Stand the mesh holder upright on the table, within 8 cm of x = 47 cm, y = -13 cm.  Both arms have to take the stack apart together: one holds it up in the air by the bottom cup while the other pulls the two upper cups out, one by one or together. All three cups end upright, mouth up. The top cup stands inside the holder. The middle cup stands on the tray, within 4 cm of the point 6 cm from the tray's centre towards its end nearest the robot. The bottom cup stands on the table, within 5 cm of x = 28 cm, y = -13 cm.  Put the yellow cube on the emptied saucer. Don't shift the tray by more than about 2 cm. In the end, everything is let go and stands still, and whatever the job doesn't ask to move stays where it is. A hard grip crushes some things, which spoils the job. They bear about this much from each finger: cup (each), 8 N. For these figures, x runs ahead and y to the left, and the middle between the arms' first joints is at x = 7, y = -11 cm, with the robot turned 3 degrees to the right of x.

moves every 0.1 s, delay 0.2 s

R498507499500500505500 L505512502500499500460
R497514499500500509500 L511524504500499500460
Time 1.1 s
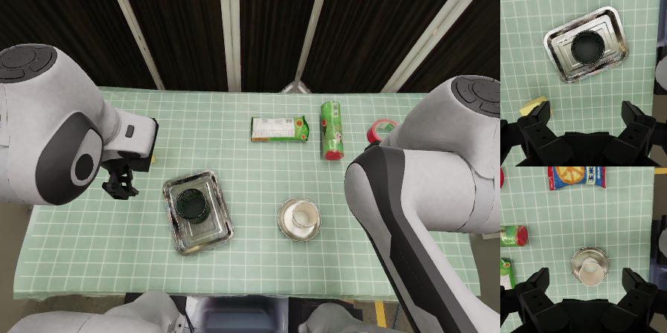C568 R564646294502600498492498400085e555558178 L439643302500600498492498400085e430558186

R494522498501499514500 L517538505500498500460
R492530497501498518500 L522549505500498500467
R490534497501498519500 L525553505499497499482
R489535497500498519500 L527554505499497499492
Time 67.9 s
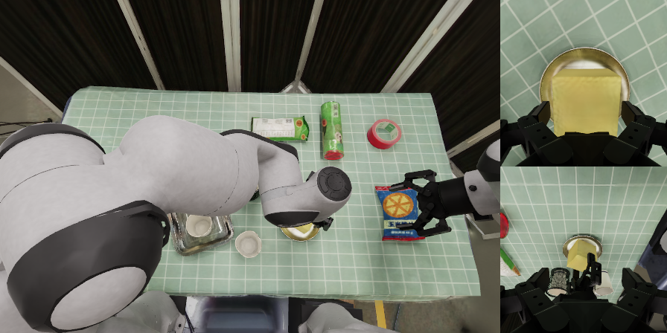C568 R589665287443582500499500400085e567551201 L540706290501600499585499447085e456567266

hold
hold
L500484500
L500468500
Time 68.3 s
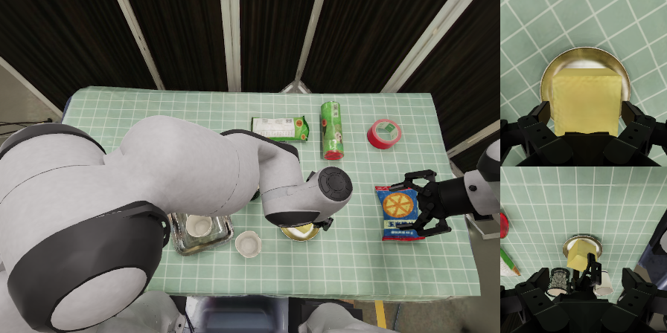C568 R589665287443582500499500400085e567551201 L540706289500600500585500447085e456567265

L499445501
L495427504
L490425506504501501500
L486431507506501502500
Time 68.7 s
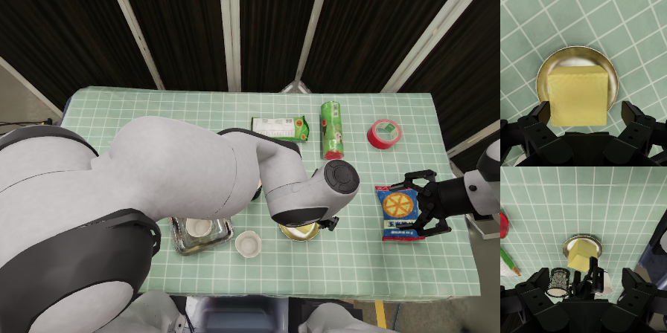C568 R589665287443582500499500400085e567551201 L543698288501600495585496447085e454564262

L484456506506500502500
L485478505506500502500
L486495504504499502500
L487504502
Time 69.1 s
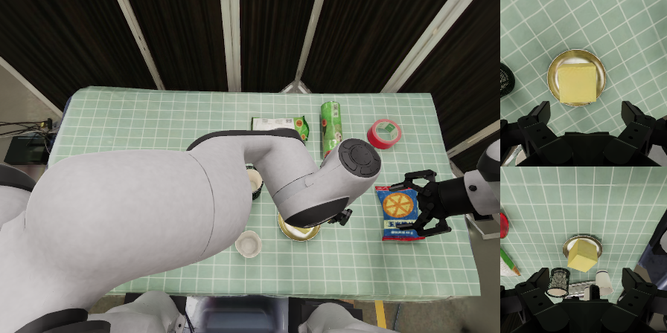C568 R589665287443582500499500400085e567551201 L544679289502600497584497446085e450556248

L488506502
L489505502
L492503502
L496501501
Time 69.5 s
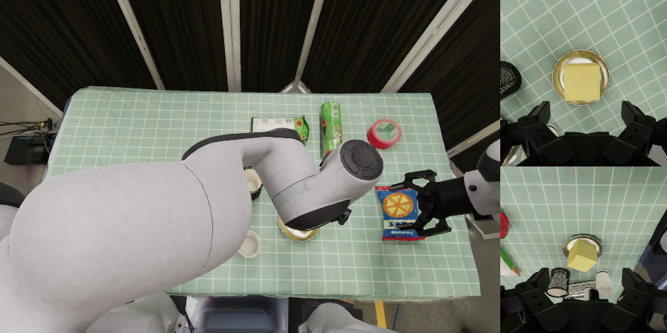C568 R589665287443582500499500400085e567551201 L542678289501600498584499446085e450555244

hold
L501498501
L501498501
L500498501
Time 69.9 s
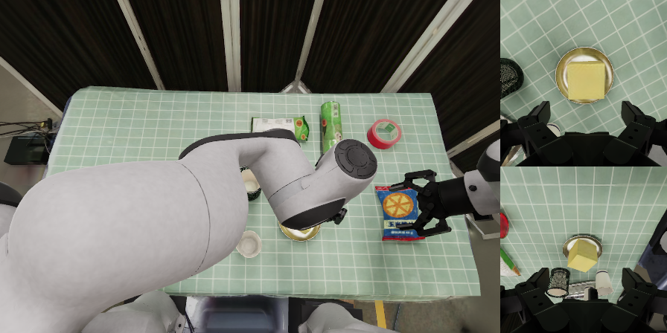C568 R589665287443582500499500400085e567551201 L540679289500600498585499447085e449555244

hold
hold
hold
hold
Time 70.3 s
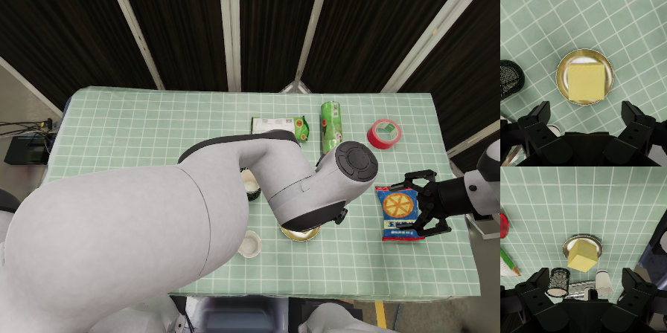C568 R589664287443582500499500400085e567551201 L540678290500600500585499447085e450555243

hold
hold
hold
hold
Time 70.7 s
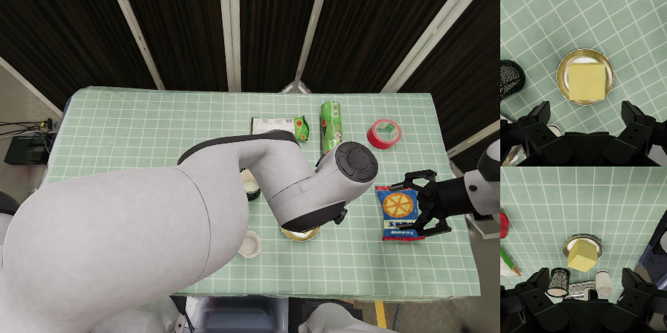C568 R589664287443582500499500400085e567551201 L540678290500600500585500447085e450555242

hold
hold
hold
hold
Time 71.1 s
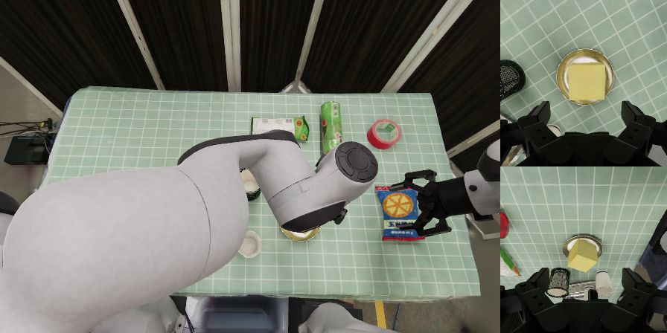C568 R589664287443582500499500400085e567551201 L540678290500600500585500447085e450555242

hold
hold
hold
hold
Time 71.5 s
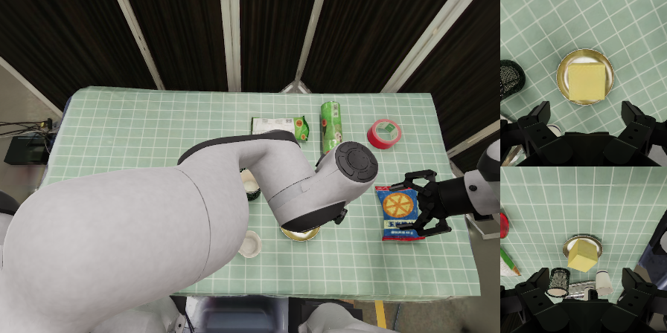C568 R589664287443582500499500400085e567551201 L540678290500600500585500447085e450555242

done
